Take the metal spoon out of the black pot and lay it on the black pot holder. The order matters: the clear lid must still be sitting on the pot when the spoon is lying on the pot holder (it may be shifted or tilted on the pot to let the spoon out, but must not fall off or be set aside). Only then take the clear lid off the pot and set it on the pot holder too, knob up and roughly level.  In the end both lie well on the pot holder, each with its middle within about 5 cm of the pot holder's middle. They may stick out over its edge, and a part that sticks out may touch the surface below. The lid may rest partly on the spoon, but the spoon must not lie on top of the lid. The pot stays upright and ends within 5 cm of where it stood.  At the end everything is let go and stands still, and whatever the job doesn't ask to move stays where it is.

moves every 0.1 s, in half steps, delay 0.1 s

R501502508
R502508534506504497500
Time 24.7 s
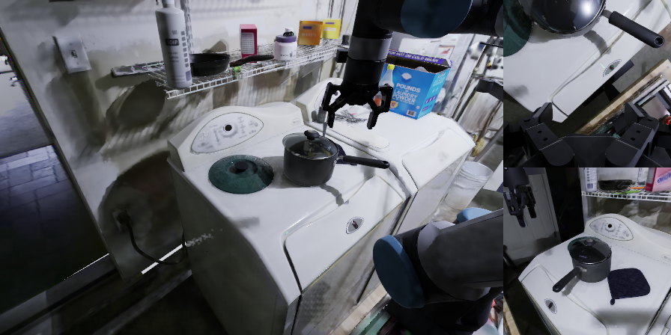C536 R559573390502600500600498491085

R504516570511510495500
R506526604517516492500
R510538628521518490500
R513546648525522489500
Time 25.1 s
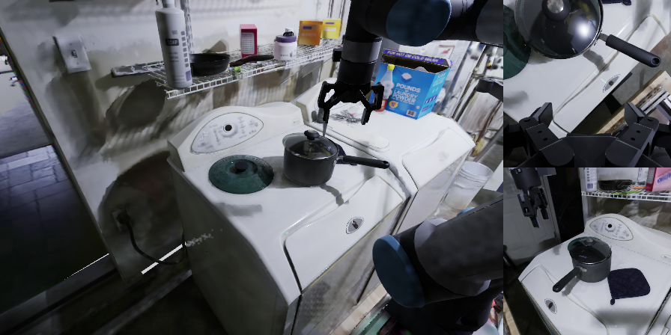C536 R559575403505600508599496484085

R518552657527526489500
R520558659529528491500
R523560652531528490500
R526562642531528492500
